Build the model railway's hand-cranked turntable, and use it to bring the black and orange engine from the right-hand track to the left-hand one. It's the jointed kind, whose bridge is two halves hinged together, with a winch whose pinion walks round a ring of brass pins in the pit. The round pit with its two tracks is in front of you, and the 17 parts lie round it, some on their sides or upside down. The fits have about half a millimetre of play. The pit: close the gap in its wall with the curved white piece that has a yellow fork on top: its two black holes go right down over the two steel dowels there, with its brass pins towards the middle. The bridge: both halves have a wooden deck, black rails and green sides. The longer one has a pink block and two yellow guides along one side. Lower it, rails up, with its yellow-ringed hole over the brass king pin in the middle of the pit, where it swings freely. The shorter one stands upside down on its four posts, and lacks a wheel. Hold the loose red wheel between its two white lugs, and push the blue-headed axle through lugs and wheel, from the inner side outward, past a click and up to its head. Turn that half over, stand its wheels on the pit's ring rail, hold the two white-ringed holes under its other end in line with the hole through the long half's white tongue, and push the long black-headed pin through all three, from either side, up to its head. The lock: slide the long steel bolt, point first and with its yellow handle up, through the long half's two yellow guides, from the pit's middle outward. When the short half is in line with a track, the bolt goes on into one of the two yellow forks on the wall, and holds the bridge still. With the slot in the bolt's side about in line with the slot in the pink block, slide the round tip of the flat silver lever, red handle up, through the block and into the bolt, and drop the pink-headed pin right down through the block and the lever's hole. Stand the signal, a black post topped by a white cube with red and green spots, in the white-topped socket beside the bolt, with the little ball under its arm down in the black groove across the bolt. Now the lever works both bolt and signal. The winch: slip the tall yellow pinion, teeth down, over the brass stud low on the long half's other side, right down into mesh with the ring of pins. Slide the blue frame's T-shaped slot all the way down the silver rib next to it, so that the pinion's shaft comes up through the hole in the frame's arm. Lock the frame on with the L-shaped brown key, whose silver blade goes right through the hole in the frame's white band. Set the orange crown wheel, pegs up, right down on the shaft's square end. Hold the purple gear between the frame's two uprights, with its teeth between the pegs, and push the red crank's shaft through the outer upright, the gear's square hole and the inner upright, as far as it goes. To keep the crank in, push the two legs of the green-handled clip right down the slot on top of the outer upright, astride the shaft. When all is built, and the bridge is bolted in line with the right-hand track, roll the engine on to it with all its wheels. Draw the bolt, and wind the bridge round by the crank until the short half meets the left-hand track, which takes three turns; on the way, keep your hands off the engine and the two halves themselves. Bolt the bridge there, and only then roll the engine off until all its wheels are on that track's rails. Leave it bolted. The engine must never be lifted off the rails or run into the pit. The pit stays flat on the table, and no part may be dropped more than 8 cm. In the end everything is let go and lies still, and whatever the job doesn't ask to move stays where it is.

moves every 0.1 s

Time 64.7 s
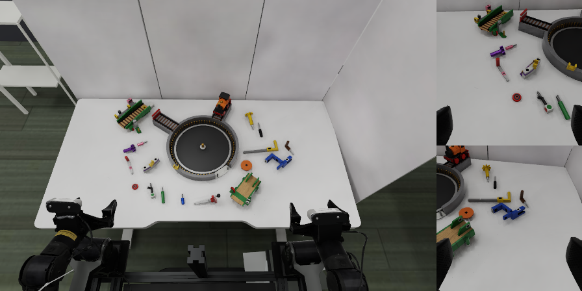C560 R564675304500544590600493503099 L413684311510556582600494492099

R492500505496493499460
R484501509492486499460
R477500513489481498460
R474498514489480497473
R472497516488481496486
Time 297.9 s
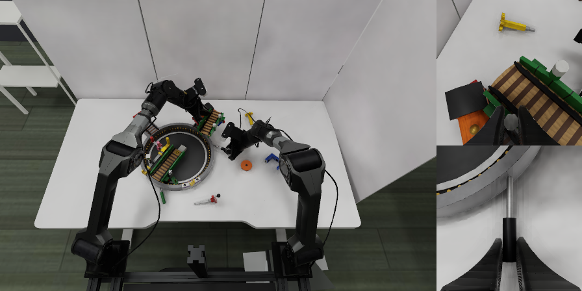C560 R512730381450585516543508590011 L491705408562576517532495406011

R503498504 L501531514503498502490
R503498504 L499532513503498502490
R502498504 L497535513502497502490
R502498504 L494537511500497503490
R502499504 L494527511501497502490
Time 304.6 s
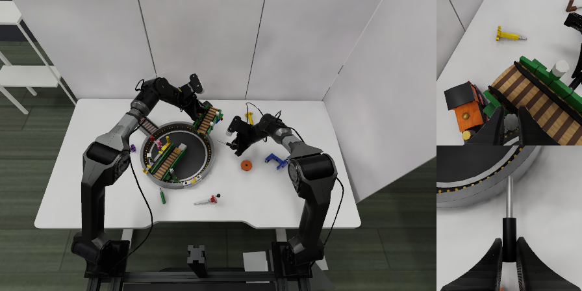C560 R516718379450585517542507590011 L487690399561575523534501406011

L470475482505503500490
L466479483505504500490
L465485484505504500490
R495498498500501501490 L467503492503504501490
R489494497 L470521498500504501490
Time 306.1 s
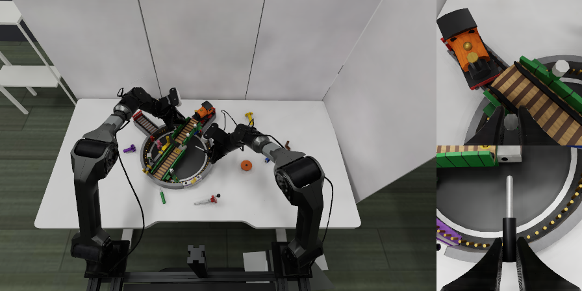C560 R493718370447583517549513586011 L467711401563577513523498403011

R483513497498504501490 L501518506
R487514500499503501490 L500515504
R490515500498503500490 L499513503
R491516500498503500490 L499514503
R492514500 L499515501
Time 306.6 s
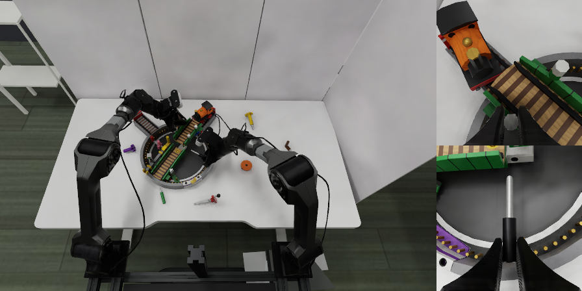C560 R489722368448584516551516584011 L468714402563576513522498403011

R494511502 L499514500
R496511503 L499512499
R497512503 L499510499
R497514503 L499509499
R498514502 L499509499
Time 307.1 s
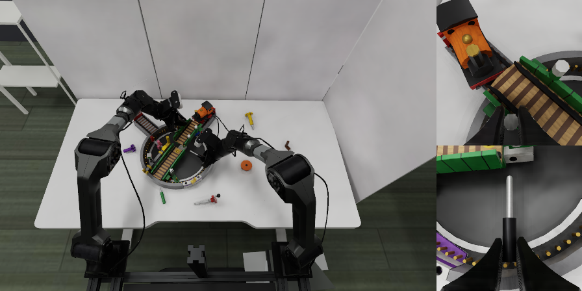C560 R488725369447583517553517583011 L468715402563576514523499403011

R498511501 L499509499
R498509501 L499508499
R498507501 L499505500
R499507501 L499502500
R499506501
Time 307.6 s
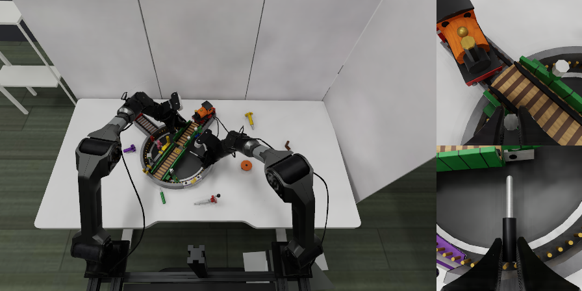C560 R487726369447583517553517583011 L467718402563577513522498403011

R499506501
R499505501
R499503501
hold
hold
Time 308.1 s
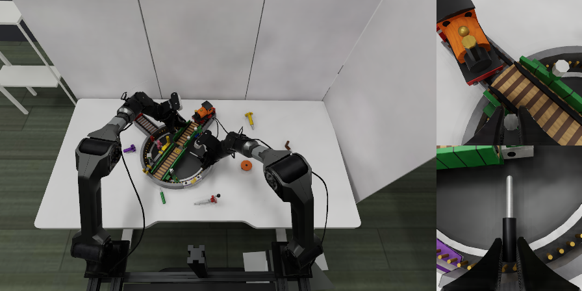C560 R487728369448584517553516583011 L467718402563577513523498403011

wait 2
L499502498
L498504496
L499503497
L499500498
L499496500
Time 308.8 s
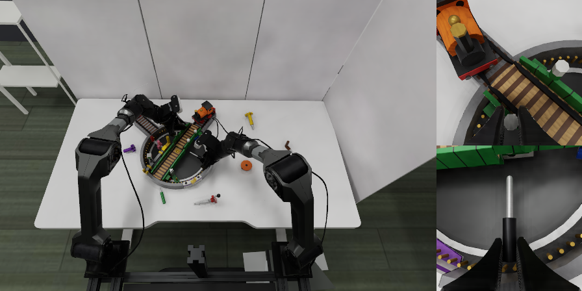C560 R487728369448584517553516583011 L467720400563577512523496403011

L499496500
L500494501
L500494501
L500494501
L500494501
L500495500
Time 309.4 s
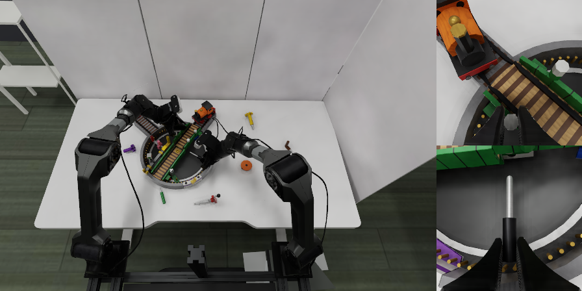C560 R487728369448584517553516583011 L467720400563577512523497403011

L500496500
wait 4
L500501500
L501502499
hold
hold
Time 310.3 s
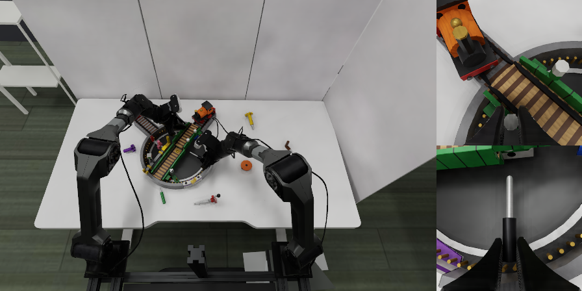C560 R487728369448584517553516583011 L467719400563577513523497403011

hold
L501501500
hold
hold
L501501500
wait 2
L501502500
L501503500
L500505500
L500506499
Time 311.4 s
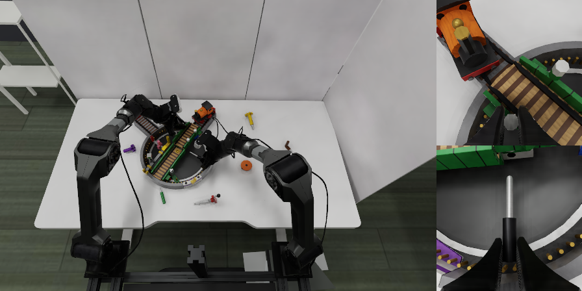C560 R487728369448583517553516583011 L467719401563576513523498403011

L500508499
L500507499
L500506499
L500505499
L500505500
L500505500
L500505500
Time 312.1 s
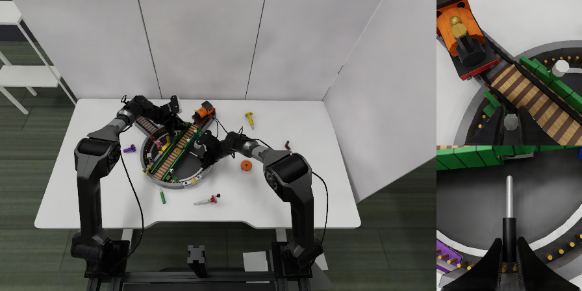C560 R487728369448583517553516583011 L467720400563576513523498403011

L500504500
L500502500
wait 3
L499503500
L499505500
L499507500
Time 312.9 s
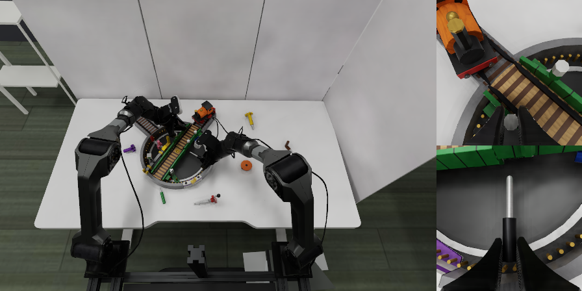C560 R487728369448583517553516583011 L467722400563577513522498403011

L499508500
L499507500
L499506500
L499504500
L499503499
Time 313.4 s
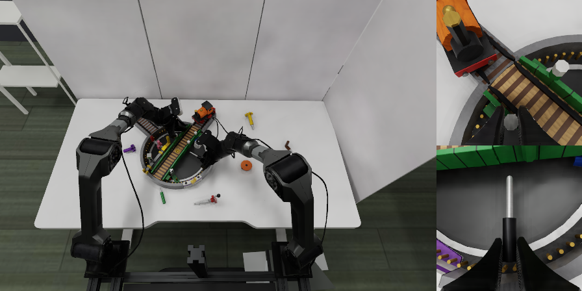C560 R487728369448583517553516583011 L467723401563577513522498403011

L499502499
L498502499
hold
hold
hold
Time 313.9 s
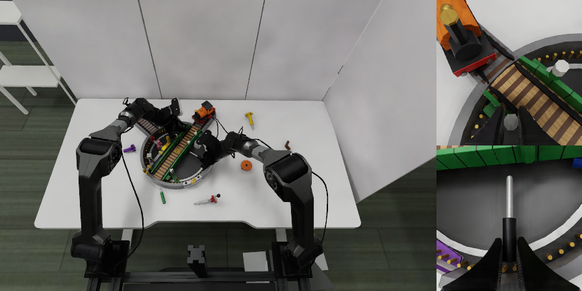C560 R487728369448583517553516583011 L467724400563576513522498403011

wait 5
R497503501
R495505503
R493507504
R495505503
R495504503
R495504504
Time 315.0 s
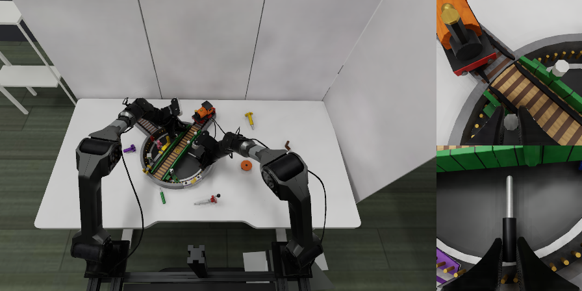C560 R485730370448584516552516584011 L467724400563576513522498403011

R494505505
R496503504
R497502503
R498502503
R498501503
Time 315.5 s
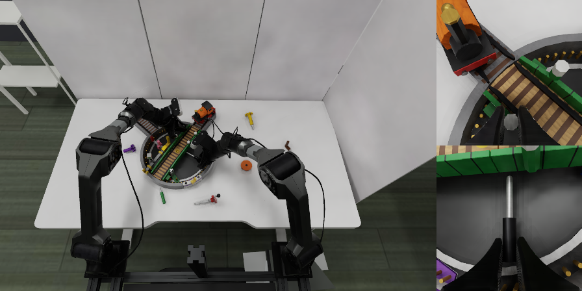C560 R483731371448584516552517584011 L467724400563576513522498403011

R499501502
hold
hold
hold
hold
hold
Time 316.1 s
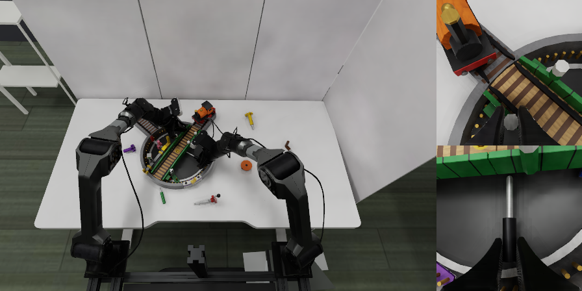C560 R483731371448584517553516584011 L467724400563576513522498403011

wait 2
R498500501
R495500503
R495500503
R498500501
R500500500
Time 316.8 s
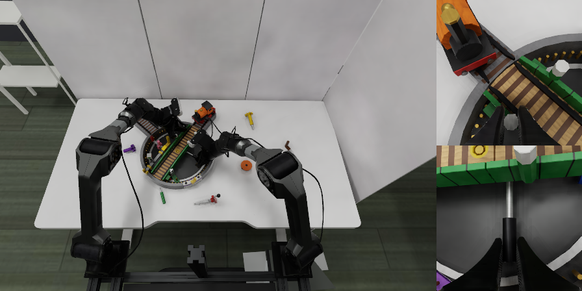C560 R482731372447583517553517583011 L467724400563576513522498403011

hold
hold
R500500499
hold
R499500499
hold
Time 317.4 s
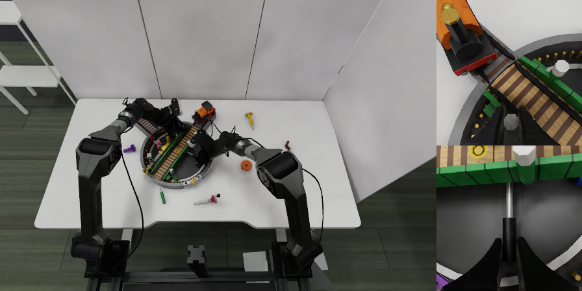C560 R482731372448583518553516583011 L467724400563576513522498403011

R499500499
R498500500
R498500501
R497500502
R497500502
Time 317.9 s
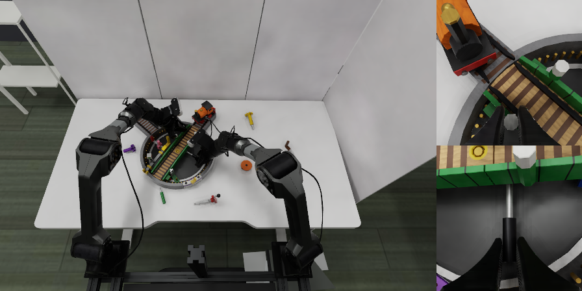C560 R481731373448584517553516583011 L467724400563576513522498403011

R497500502
R498499501
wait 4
R500500500
R500500500
hold
R499500500
hold
hold
hold
R498500501
R497500502
R496499502
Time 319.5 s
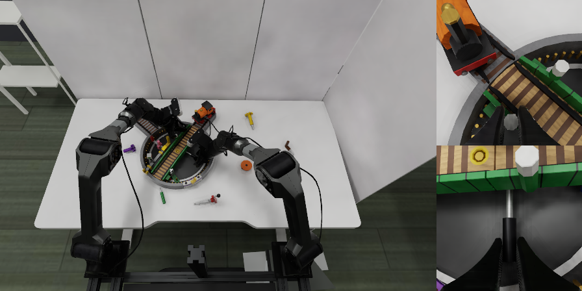C560 R480732373448583517553516583011 L467724400563576513522498403011

R496499503
R497499502
R498500501
hold
hold
R497500502
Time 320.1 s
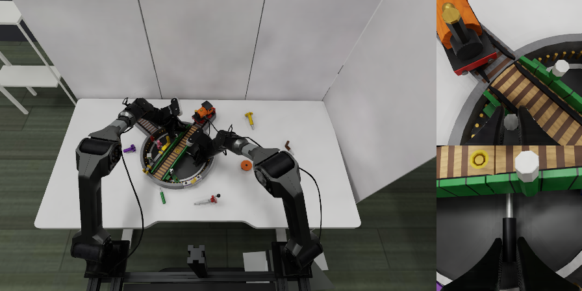C560 R479732373448584516553517583011 L467724401563576513523498403011

R495499503
R494499503
R494499503
R495499503
R495499503
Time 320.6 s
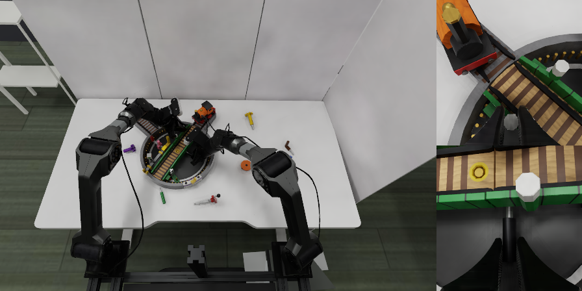C560 R477732375448583517553516583011 L467724401563576513523498403011

R496499503
R496499502
R497499501
R498500501
hold
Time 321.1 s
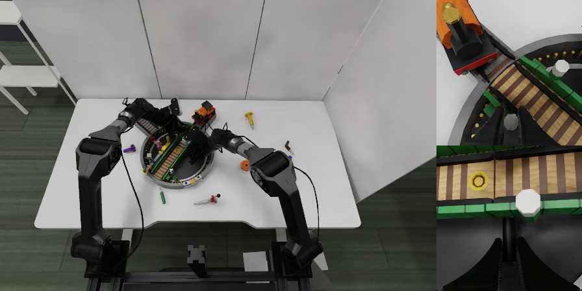C560 R475732376448583517553516583011 L467724401563576513523498403011

hold
hold
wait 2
L500500500499500501514
L500500500499500501514
L500500501500500501511
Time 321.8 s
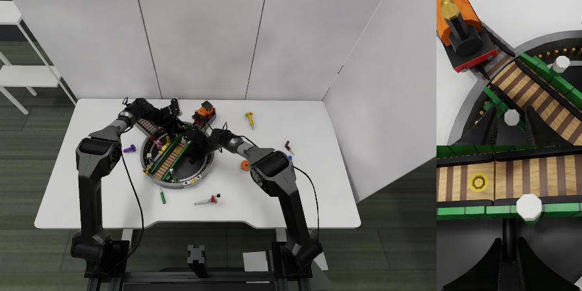C560 R475732376448584517553516583011 L466724400562577513523498403023

L502499501
L502498501
L502499501
L502499500
hold
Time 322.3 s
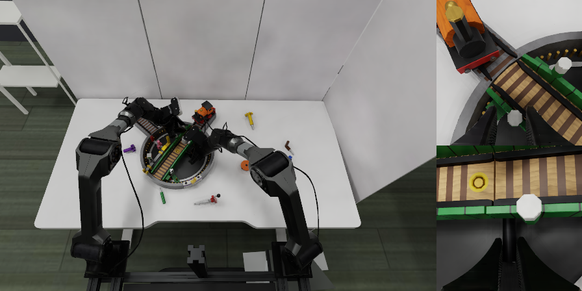C560 R475732376448584517553516583011 L466724401562577514523499403023

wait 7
L494491499
L489481498
L485474497
L483469498
L485474500
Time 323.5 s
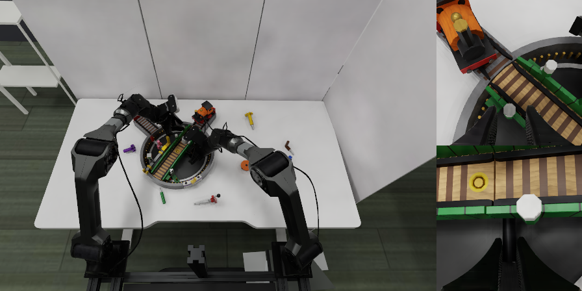C560 R475732376448584517553516583011 L464717400563577512522497403023

L489482500
L493489500
L495493500
L496494501
L496495501
L496494501
L496495501
